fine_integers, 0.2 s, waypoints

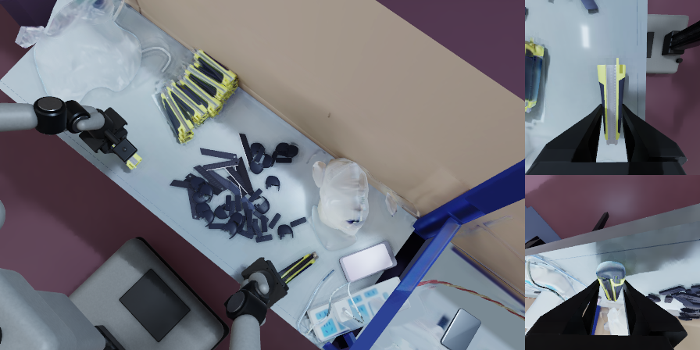R 398 -254 25, 36 -21 -91, 20 97 -14, 36. L 350 262 55, 0 -22 -97, -100 -2 1, 30. Camera 318 -282 1368, 17 17 -97, 71 -71 0
39751,-25382,2476,2344,27350,-2505,3590,34966,26181,5516,21269,-20752,2345,2956

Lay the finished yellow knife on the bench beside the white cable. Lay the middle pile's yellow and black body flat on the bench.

39745,-25185,2016,2168,27318,-2422,0,34283,26254,4874,21123,-20961,2424,0
